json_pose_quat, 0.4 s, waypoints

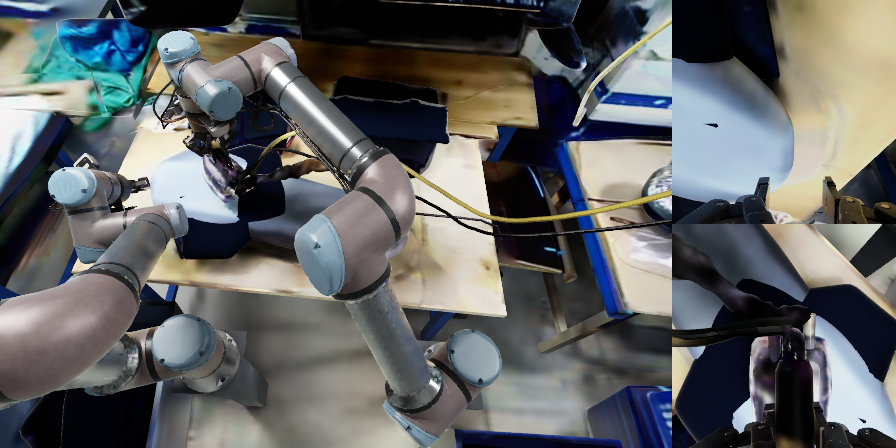R 468 315 269, -1 -1 -100, -66 75 0, 31. L 404 554 182, 56 14 -81, -33 94 -7, 46. Camera -182 -9 1041, 51 1 -86, 5 -100 2
{"right": {"position": [0.468, 0.315, 0.269], "rotation": [0.004, 0.355, -0.935, 0.002], "gripper": 0.031}, "left": {"position": [0.404, 0.554, 0.182], "rotation": [0.304, -0.171, 0.937, 0.018], "gripper": 0.046}}

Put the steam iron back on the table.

{"right": {"position": [0.533, 0.165, 0.303], "rotation": [0.002, 0.355, -0.935, 0.000], "gripper": 0.000}}
